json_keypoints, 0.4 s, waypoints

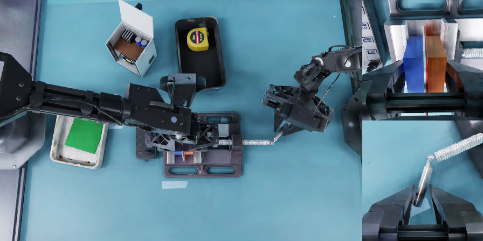R -6 -221 36, -49 22 -84, 41 91 0, 18. L -42 21 68, 0 0 -100, -2 -100 0, 44. Camera -152 4 806, 22 3 -98, 0 -100 -3
{"right": {"points": [52.8, -247.7, 136.5, -14.2, -237.9, 35.6, 1.3, -203.7, 35.7]}, "left": {"points": [-41.4, 21.0, 188.4, -42.3, -11.6, 68.6, -41.2, 52.7, 68.3]}}

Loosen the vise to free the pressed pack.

{"right": {"points": [99.6, -192.2, 99.9, -0.6, -210.7, 34.0, -0.8, -174.5, 33.9]}, "left": {"points": [-41.3, 21.0, 188.5, -41.8, 9.9, 68.5, -41.4, 31.6, 68.5]}}
